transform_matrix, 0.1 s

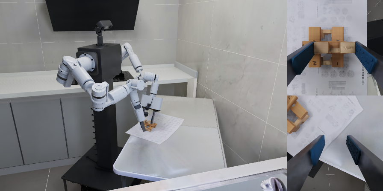R 409 -219 87, 21 14 -97, 55 -84 0, 41. L 381 -55 59, -9 -39 -92, -98 20 1, 69. Camera 846 -1413 778, -32 88 -34, 94 34 0
right matrix: 0.810 0.548 0.209 0.409 0.530 -0.837 0.139 -0.219 0.251 -0.002 -0.968 0.087; gripper: 0.041
left matrix: -0.179 -0.980 -0.087 0.381 -0.899 0.198 -0.390 -0.055 0.400 0.008 -0.917 0.059; gripper: 0.069

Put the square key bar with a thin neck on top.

right matrix: 0.811 0.547 0.209 0.409 0.529 -0.837 0.138 -0.219 0.250 -0.002 -0.968 0.087; gripper: 0.040
left matrix: -0.178 -0.980 -0.087 0.381 -0.899 0.198 -0.390 -0.055 0.400 0.008 -0.917 0.059; gripper: 0.057
